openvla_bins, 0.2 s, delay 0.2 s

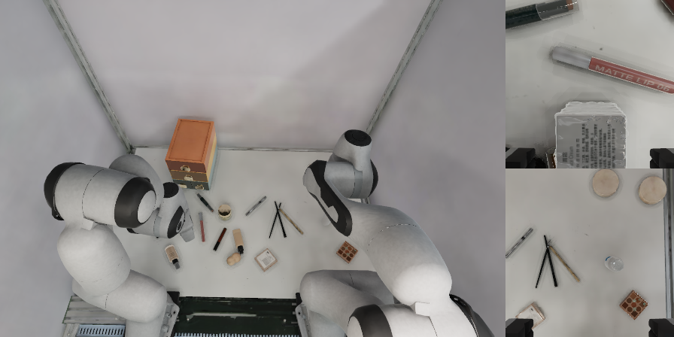R 264 70 992, -4 54 84, 100 4 2, 78. L -286 226 1188, -2 55 83, 47 74 -48, 78. Camera 1181, 2 -56 -83

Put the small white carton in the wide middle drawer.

128 128 128 128 128 128 254 128 128 128 128 128 128 255
